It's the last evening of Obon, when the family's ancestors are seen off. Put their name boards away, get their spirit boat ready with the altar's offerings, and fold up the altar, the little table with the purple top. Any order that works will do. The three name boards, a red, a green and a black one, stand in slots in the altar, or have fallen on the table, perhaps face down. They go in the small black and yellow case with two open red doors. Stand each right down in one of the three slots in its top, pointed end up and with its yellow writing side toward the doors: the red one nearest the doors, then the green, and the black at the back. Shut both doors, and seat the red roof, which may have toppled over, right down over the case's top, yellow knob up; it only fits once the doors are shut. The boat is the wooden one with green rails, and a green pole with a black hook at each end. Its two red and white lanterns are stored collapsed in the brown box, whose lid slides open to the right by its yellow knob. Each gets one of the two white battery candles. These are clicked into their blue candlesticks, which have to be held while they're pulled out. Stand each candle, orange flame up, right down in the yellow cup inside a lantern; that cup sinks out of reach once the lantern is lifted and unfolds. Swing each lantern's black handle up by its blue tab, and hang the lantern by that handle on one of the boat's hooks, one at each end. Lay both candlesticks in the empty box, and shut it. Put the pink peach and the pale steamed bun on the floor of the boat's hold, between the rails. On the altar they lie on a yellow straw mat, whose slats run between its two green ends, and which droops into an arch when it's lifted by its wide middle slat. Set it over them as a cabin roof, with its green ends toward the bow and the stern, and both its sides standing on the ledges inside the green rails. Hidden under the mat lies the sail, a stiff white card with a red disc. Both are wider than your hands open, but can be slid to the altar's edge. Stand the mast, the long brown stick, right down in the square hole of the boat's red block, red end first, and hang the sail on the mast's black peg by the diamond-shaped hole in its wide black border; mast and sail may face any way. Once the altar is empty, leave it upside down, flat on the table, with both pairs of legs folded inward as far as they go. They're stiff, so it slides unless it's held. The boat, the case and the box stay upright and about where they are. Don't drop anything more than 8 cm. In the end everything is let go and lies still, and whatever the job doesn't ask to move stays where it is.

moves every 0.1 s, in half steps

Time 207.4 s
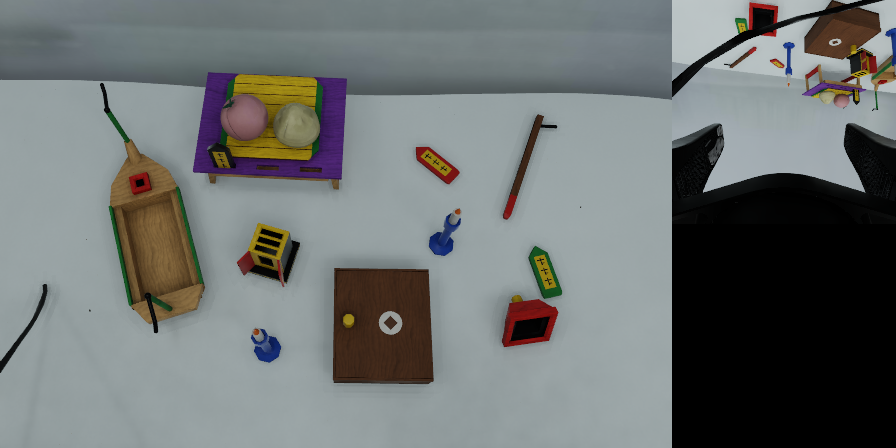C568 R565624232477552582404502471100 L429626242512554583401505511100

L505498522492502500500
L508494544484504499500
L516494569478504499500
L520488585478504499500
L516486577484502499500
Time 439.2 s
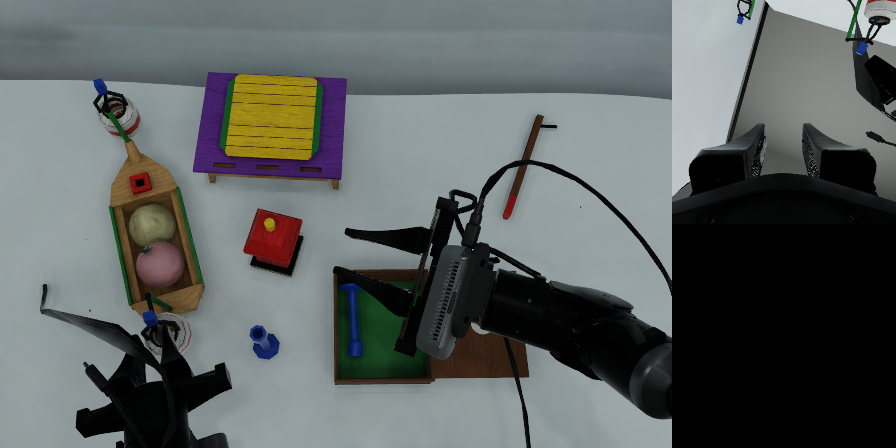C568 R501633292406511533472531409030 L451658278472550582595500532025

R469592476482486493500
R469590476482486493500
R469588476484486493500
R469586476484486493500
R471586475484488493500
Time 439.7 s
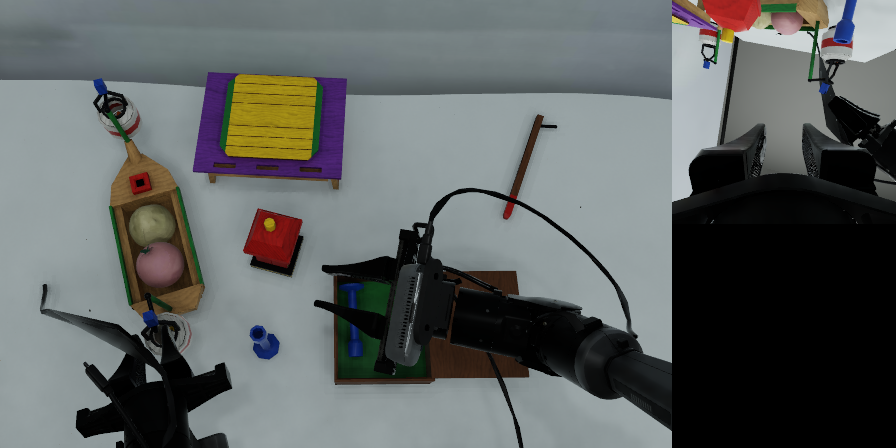C568 R496651288405520524480519404030 L451658278472550582595500532025

R471586473484488493500
R471586471484488493500
R471586471484490491500
R470584469484490491500
R471578473486492491500
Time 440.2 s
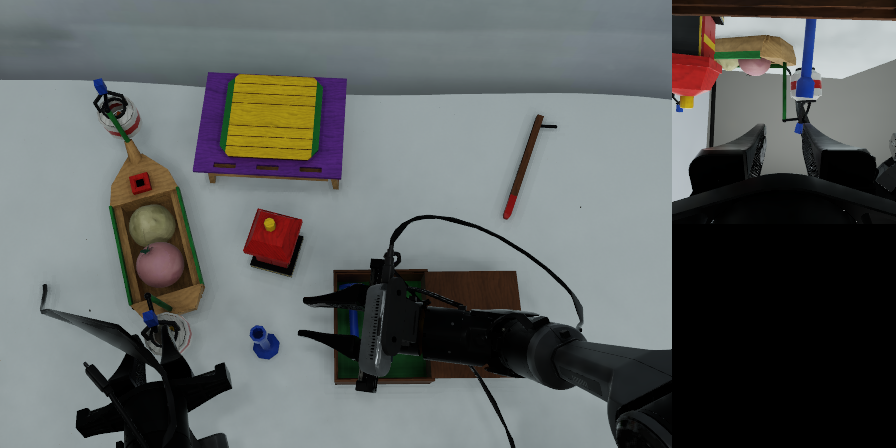C568 R492666284405526516486509401030 L451658278472550582595500532025

R475570477486494491500
R479560481488496491500
R485542487492498494500
R484532493494498496500
R480526497
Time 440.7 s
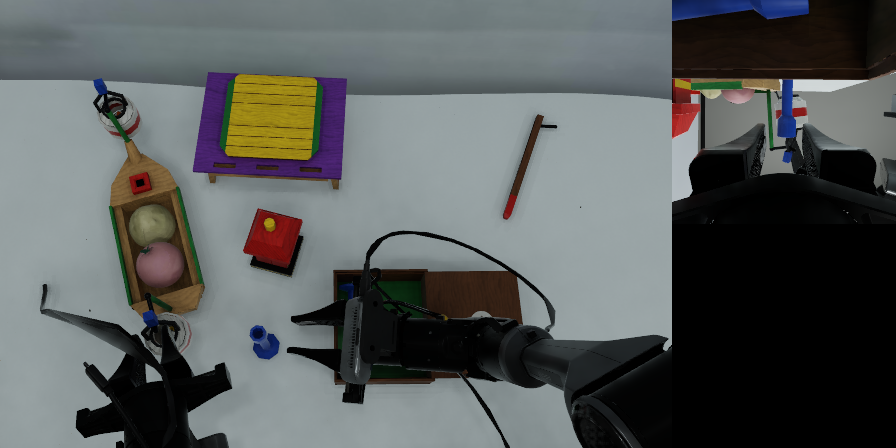C568 R487676281406531510490503401030 L451658278472550582595500532025

R480524497496500496500
R482522495
R482520495
R484520497
R484520497
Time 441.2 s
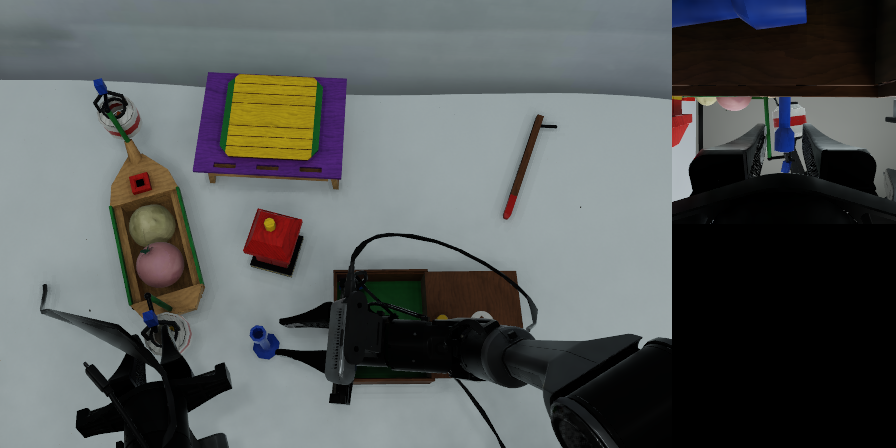C568 R484679281406532510490502401030 L451658278472550582595500532025

R486520497496500496500
R492516496
R496512496
R498510496
R498510494
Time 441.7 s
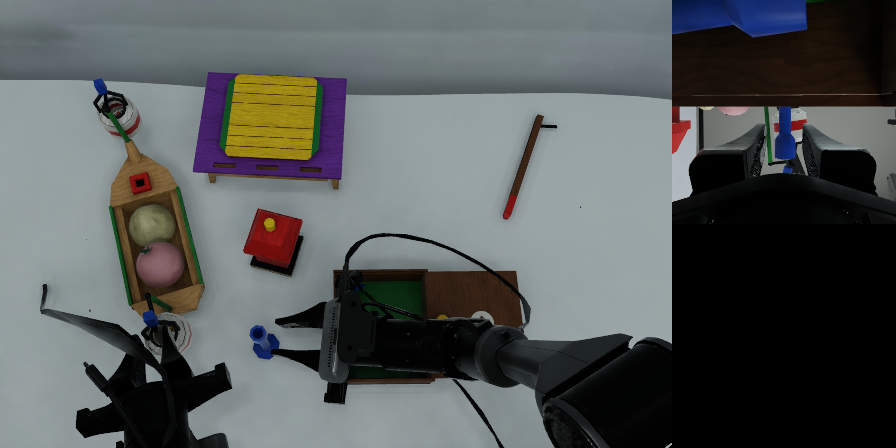C568 R483680281406533510490501401030 L451658278472550582595500532025

R498510494
R498508496
R500504498
hold
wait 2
R488504503
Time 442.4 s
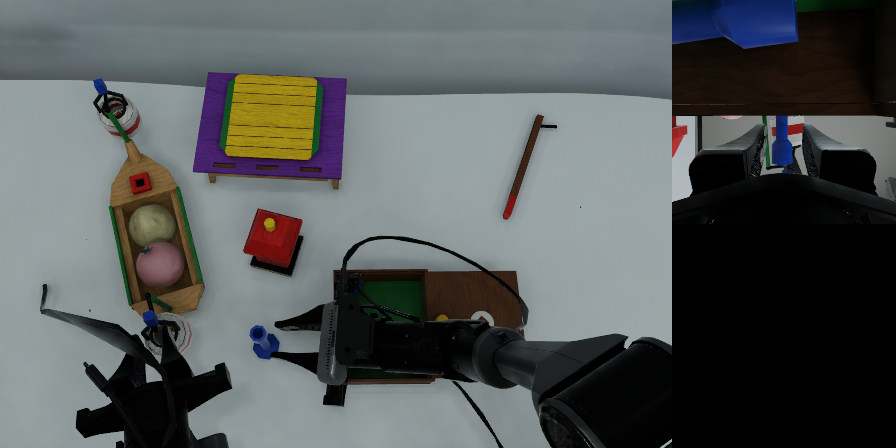C568 R482681280407534509490500400030 L451658278472550582595500532025

R478506505
R474508505
R482504505
R486504503
R486504505
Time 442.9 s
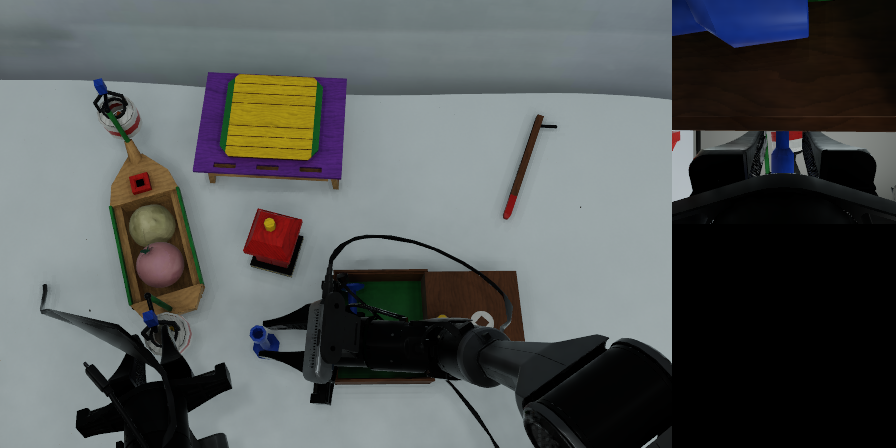C568 R479682281407534509490500400030 L451658278472550582595500532025

R484506503
R484506503
R484506503
R488502503
R494500502
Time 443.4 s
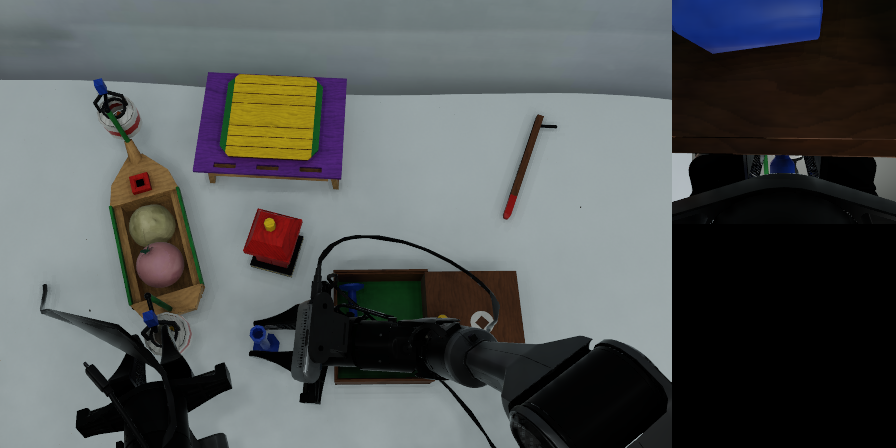C568 R475684281407535509490500400030 L451658278472550582595500532025

R498500502
R498500502500502502470
R498500502500502502470
R498498502500500502484
R500498500502500500490
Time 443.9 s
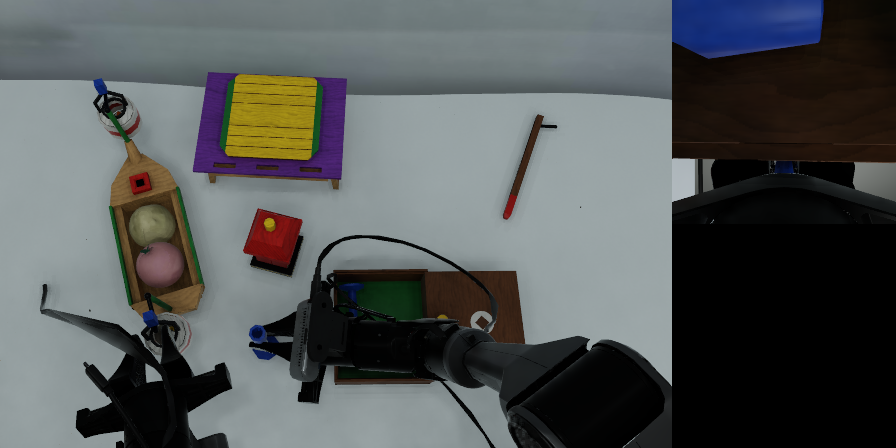C568 R475684281407534510489500401011 L451658278472550582595500532025

R500498500502498500491
R500498500502498500491
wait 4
R502468496
R504440492502498500491
R506428492506498496491
R508434496510498492491
R514462497521496481491
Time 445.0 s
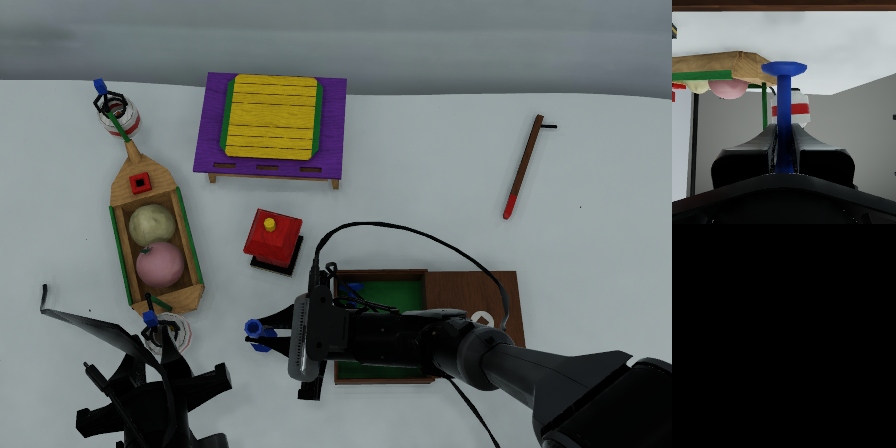C568 R476673282407536510492507401011 L451658278472550582595500532025

R518484497529494475491
R520500499535494472491
R518504499539494472491
R518504499539492470491
R520502499539492470491
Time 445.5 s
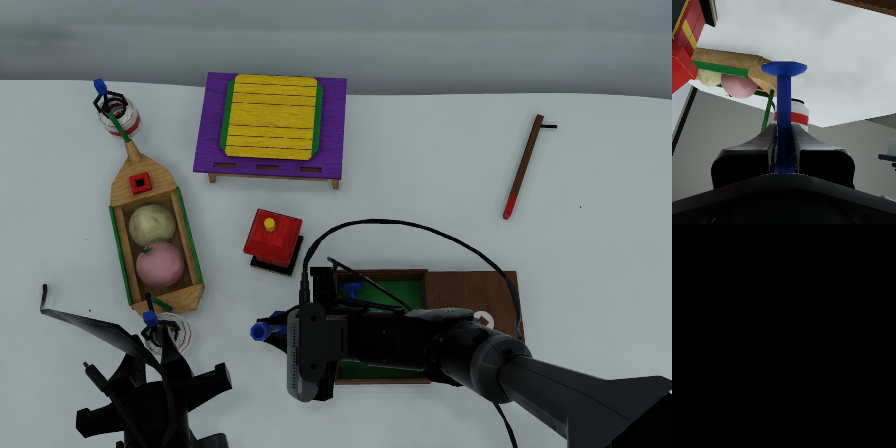C568 R479672282414549516500532405011 L451658278472550582595500532025

R520502503539492472491
R522502501541492472491
R522502501541492470491
R522500503539492470491
R524498505537492470491
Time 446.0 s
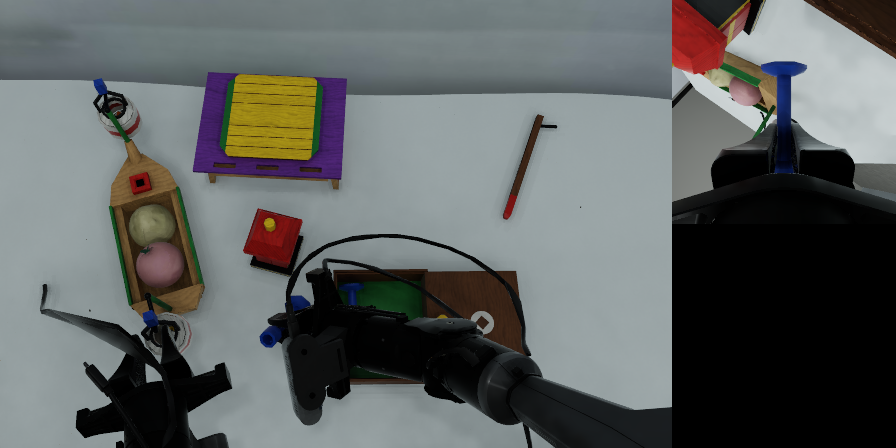C568 R483672283424559525517556419011 L451658278472550582595500532025

R524498505537492470491
R526498505536490468491
R528498505534490468491
R532500504532490466491
R534504504530490464491
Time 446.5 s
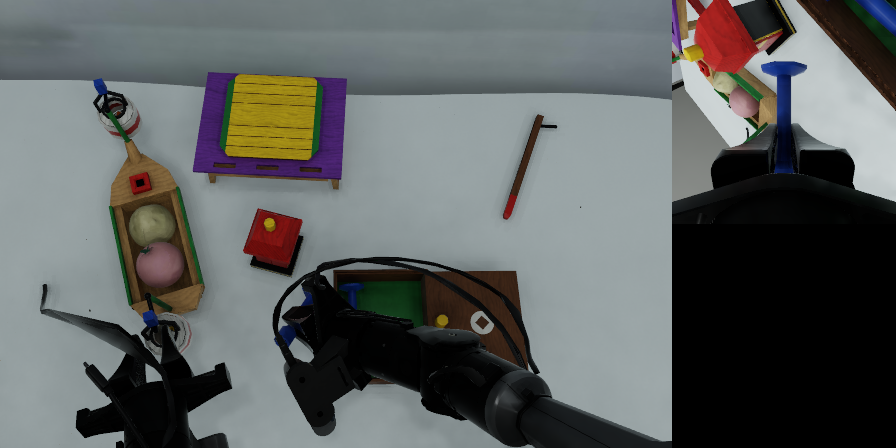C568 R488671284435567535538569438011 L451658278472550582595500532025

R538508504528490463491
R540512502526490461491
R544514502524488459491
R548516500522488457491
R550514499518486457491
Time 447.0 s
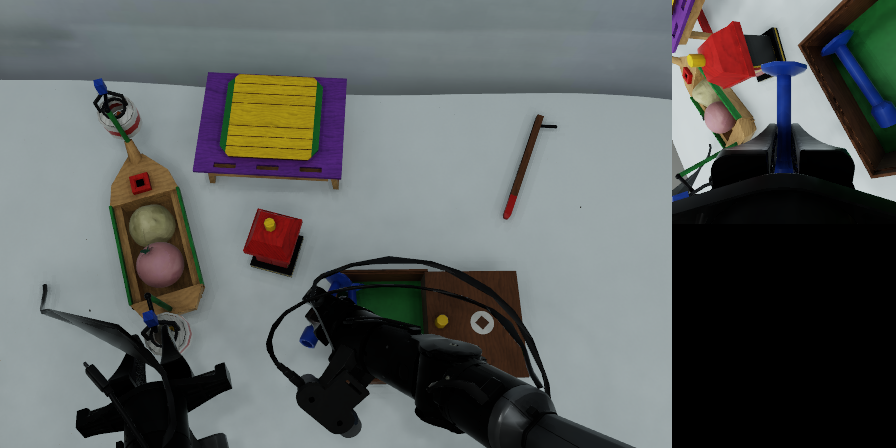C568 R495673286449575542560566455011 L451658278472550582595500532025

R550514497516486457491
R552512497512484455491
R552510497512482453491
R554506495510478453491
R552504497506480456491
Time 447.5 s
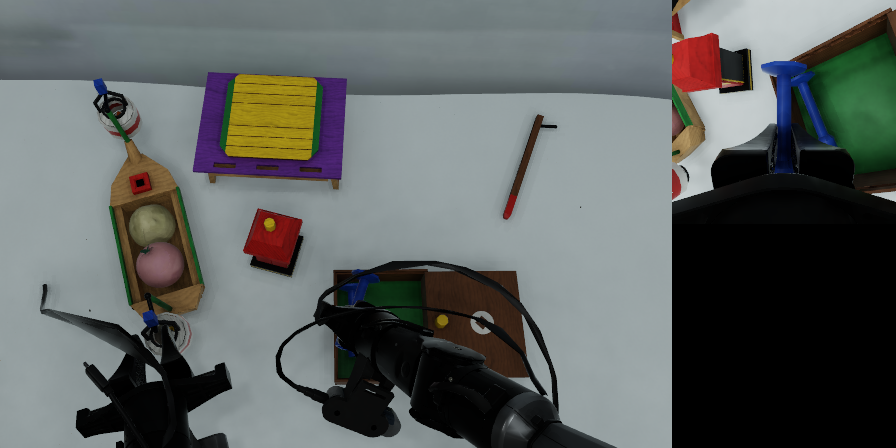C568 R506676286469585544585545473011 L451658278472550582595500532025

R550500497504478458491
R552500499502478458491
R554502499502478458491
R558504501500478456491
R556508503500478458491
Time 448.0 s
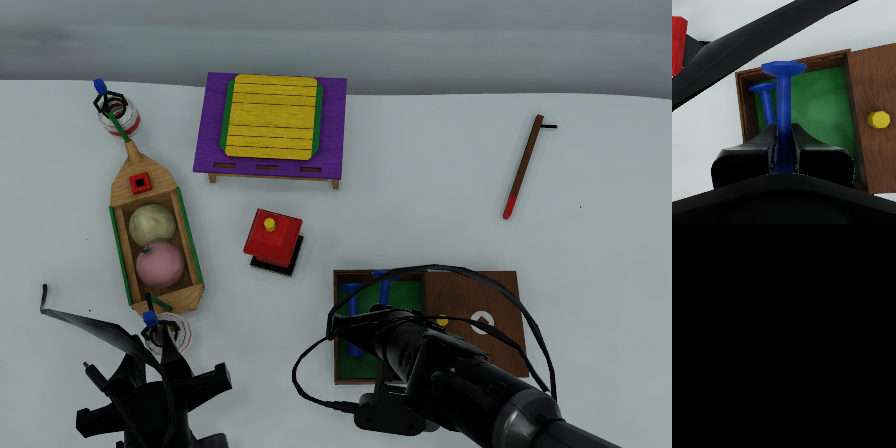C568 R515676286487590541598519489011 L451658278472550582595500532025

R554512505500478460491
R544512504500484470491
R532522502499490480491
R522526501499496486491
R518528499497498490491
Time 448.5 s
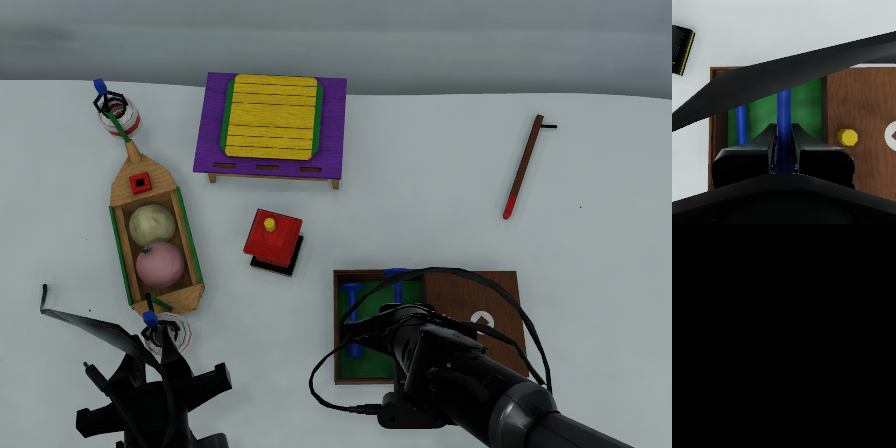C568 R520678287495591542600505500011 L451658278472550582595500532025

R516526497498500492491
R514526497498502494491
R514526497498502494491
R514526495
R512522495
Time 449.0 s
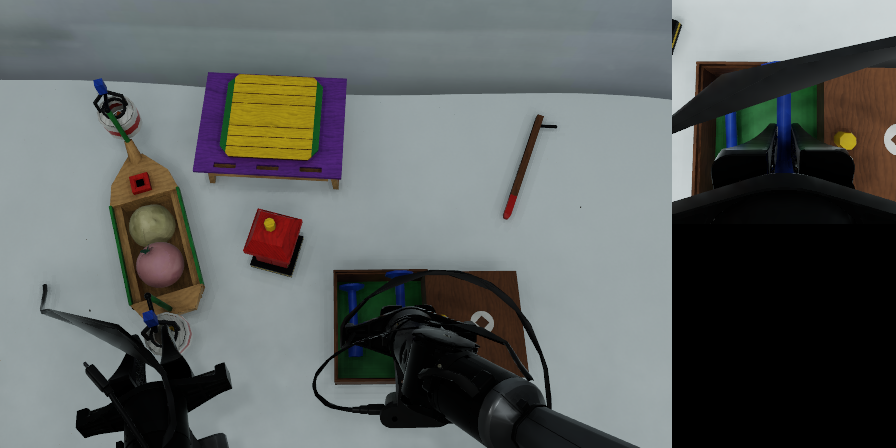C568 R521681288498591541600501502011 L451658278472550582595500532025

R512516495
R510510496
R510510496
R510510494
R510508494
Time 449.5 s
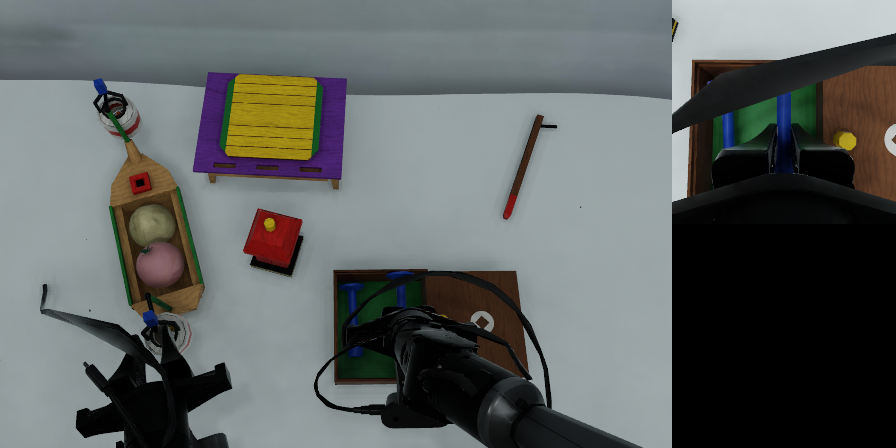C568 R521682287498591541600501502011 L451658278472550582595500532025

R508508496
R504504498
hold
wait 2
R500516502
R500530504
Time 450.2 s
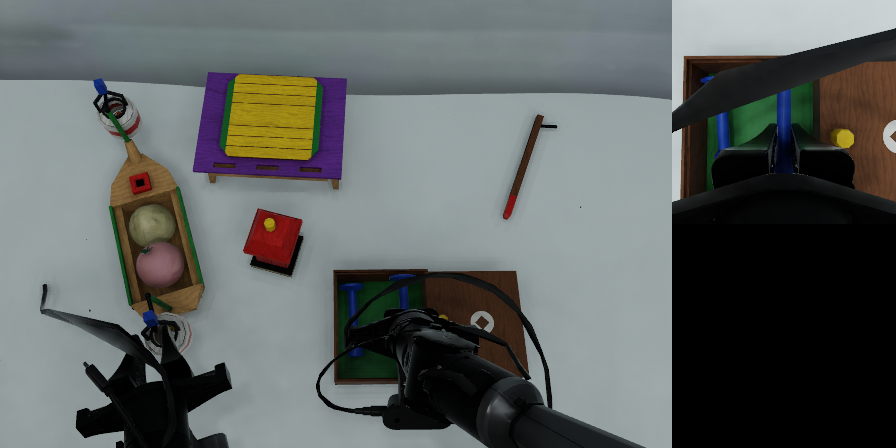C568 R522684287499591541600500501011 L451658278472550582595500532025

R498538502
R498536502
R498528500
R498516500
R498512502
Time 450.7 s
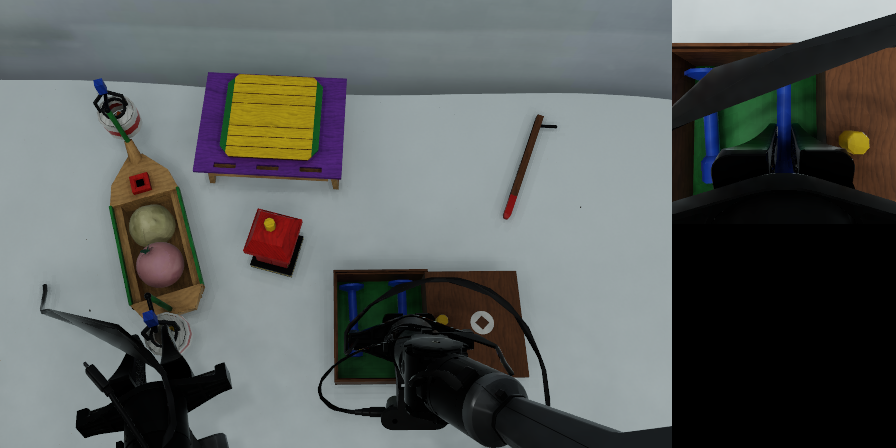C568 R522690287500591541600500500011 L451658278472550582595500532025

R498514502
R498516502
R498518500
R498518500
R498512500
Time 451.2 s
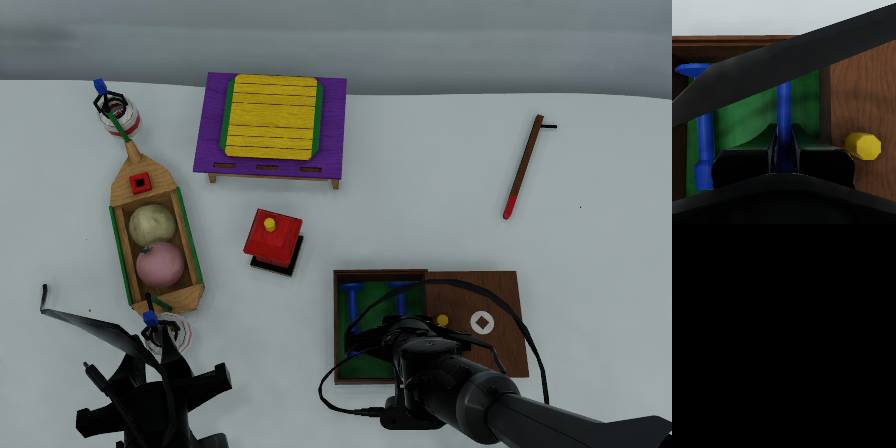C568 R522694287500591541600500500011 L451658278472550582595500532025

R498506500
hold
hold
hold
R500500500500498500514
R500500500500498500512
